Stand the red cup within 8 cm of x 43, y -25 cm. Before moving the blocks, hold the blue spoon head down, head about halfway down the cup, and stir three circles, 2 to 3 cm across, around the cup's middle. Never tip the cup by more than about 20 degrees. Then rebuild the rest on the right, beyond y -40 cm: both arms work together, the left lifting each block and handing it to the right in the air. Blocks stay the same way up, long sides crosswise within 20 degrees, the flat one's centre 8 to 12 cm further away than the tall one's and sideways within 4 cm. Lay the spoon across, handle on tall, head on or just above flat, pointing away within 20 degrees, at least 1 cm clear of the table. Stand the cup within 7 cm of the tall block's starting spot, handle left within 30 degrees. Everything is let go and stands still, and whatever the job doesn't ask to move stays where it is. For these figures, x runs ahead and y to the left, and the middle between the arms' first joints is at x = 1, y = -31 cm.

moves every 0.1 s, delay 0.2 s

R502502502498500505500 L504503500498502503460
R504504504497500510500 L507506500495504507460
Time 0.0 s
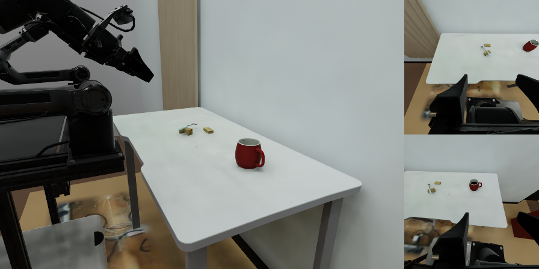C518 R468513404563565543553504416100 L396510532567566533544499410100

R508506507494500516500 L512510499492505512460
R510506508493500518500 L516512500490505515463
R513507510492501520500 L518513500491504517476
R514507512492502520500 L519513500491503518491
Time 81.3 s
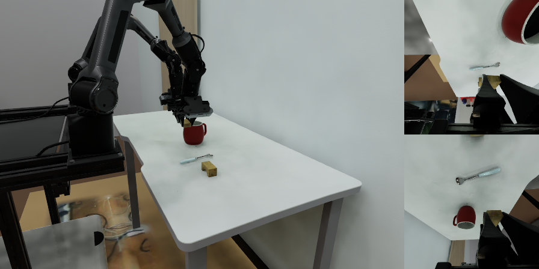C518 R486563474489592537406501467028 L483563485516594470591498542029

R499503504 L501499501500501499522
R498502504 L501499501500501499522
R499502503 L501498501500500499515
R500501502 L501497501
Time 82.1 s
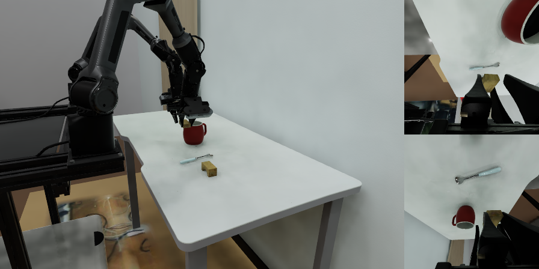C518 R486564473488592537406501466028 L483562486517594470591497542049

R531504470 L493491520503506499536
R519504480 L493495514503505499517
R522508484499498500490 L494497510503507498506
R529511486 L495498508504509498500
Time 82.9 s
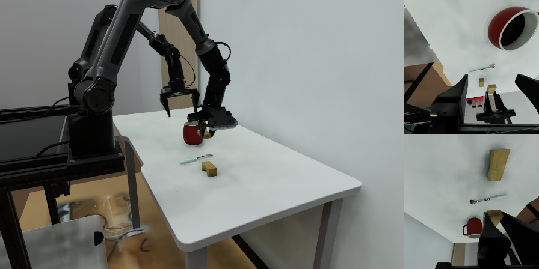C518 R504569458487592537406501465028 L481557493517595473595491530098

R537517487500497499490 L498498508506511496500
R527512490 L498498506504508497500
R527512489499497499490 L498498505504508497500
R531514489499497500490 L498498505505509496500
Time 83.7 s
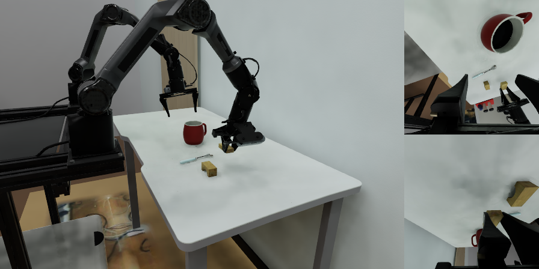C518 R523580452485592536408500462028 L481558496517596478598485511098

R520524492 L501498505505511495500
R512522494 L501499506506513495500
R507519497 L501499507507515495500
R505517499 L501500508509517494500
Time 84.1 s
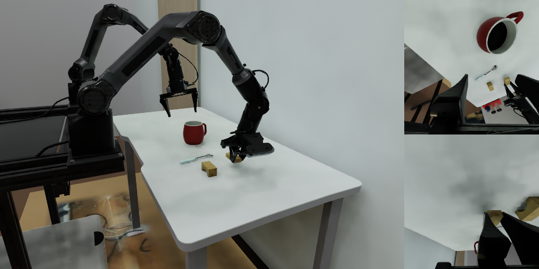C518 R529588450484592535408499460028 L481558498518597481598482498098

R506514499 L501500507509518494500
R507508500 L501500507509519494500
R508502501 L501500507509519495500
R507502500500501499525 L501500508509519495500
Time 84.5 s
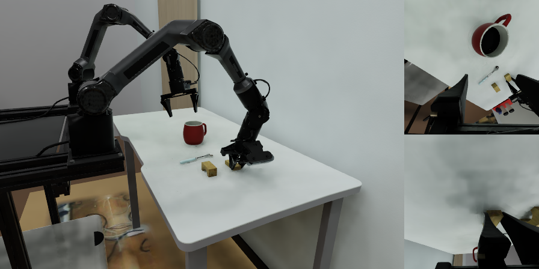C518 R528593449483592534409498458028 L482559500519597486595478480098

R507502500500501499525 L501501508509519495500
R506501500500501499516 L501501508509519495500
R506499500 L501501507509519496500
R507487495500500498500 L500501507509519496500
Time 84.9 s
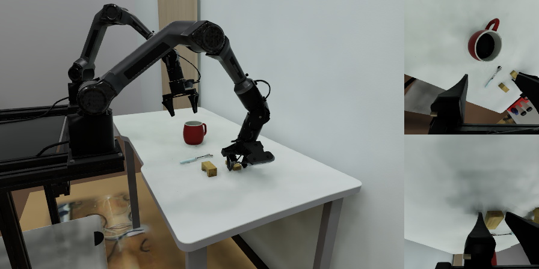C518 R529593449483592534409499458051 L483559503521597491588477459098

R508475490499498497500 L500501507509519496500
R505466488498491492500 L500502507509519496500
R500464488497485489500 L501502507509519496500
R492472492496480488479 L501501507509520497500
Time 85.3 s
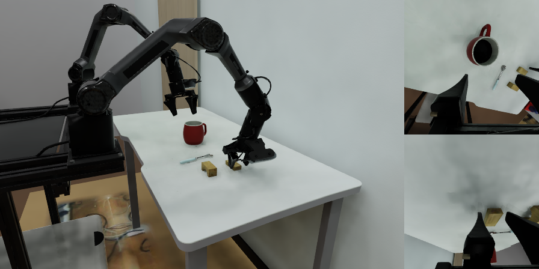C518 R530590448485593534410501457051 L483560505523597496578479441098

R487479497495477488479 L501501507509520497500
R481487503494475490490 L501502507509520497500
R477491506494474491500 L501503507509519497500
R475495507495474492500 L501503507510519498500
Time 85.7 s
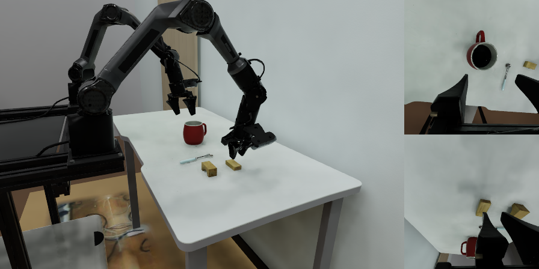C518 R527581445488595528421508440031 L484560507525597500563484424098

R475497508495474493500 L500503507510519498500
R476498509496474493500 L500504507509519499500
R477499509496474493500 L500505506509519499500
R477499509497474493500 L500505506508518499500
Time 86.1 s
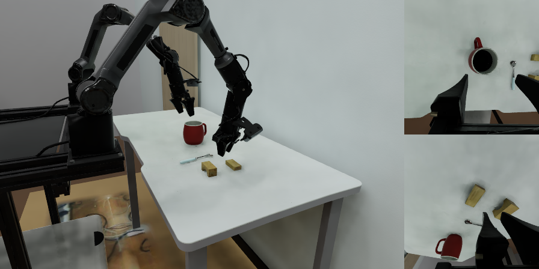C518 R517580447486597519442508419031 L485560510527596505547491412098

R478498509497474493500 L499505506508517499500
R478498509497474493500 L499505505506513500500
R479498509497474493500 L499504504505510500500
R480498509498474494500 L498503502503506500500
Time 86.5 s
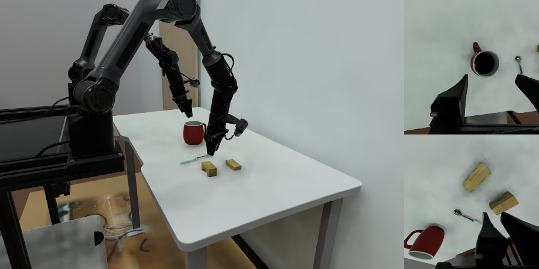C518 R508580450487598512468507406031 L485561511529595508530499405098

R480498509498474494500 L498503501501504500500
R480498509499474494500 L498503501
R479498510499474494500 L498503500
R480498510499473494500 L498503500
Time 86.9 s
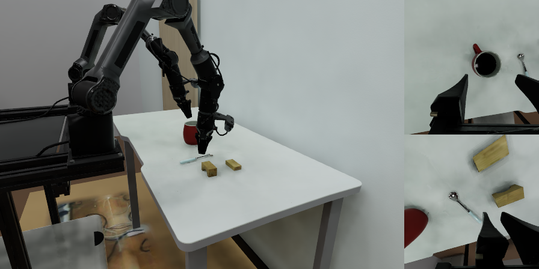C518 R500580452488599506496505400031 L485561512529595509524502403098

R480498510499473494500 L498503501
R482498509500475494500 L498503501
R484498509500478495500 L498503501
R488498508501481496500 L498503501
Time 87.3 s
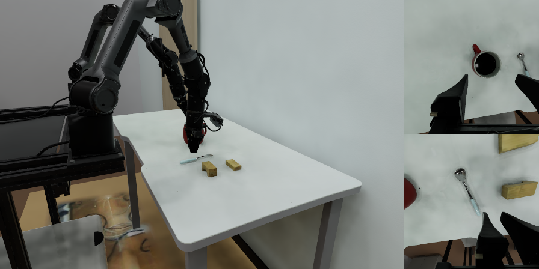C518 R492581454491600501525503403031 L486561512529595509523502403098

R491498507501484496500 L498503501
R493498507501487496500 L498502501
R494498506501489497500 L498502501
R495497506501490497500
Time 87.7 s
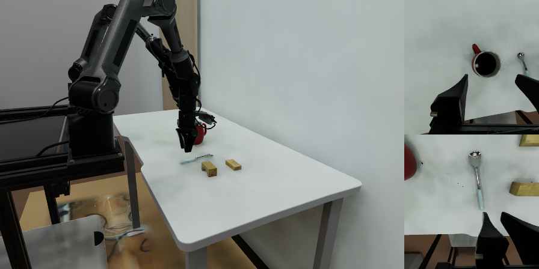C518 R487581456494600499543502410031 L485562512530595509522502402098

R497497505501492497500
R497497505501492497500
R497498505501491497500
R499497505502493498500
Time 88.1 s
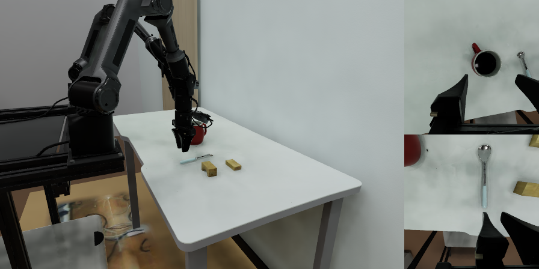C518 R485581457495600498551501414031 L485562512530595509522502402098

R501497504502496498500
R502497504502498498500
R502497504
R502497504
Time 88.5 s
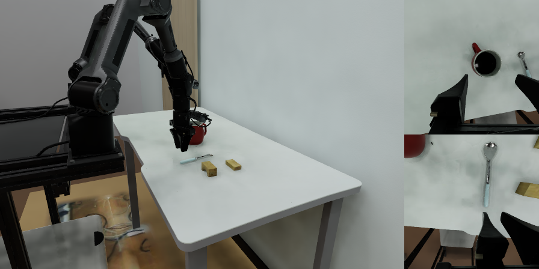C518 R484581457496600498556501417031 L485562512529595508522502402098

R502497503
R502497503
R503497503
R503498504
R503497504
R503497504
R503497504
R503497504
R503498503
R502498503
R502498503
R501499502
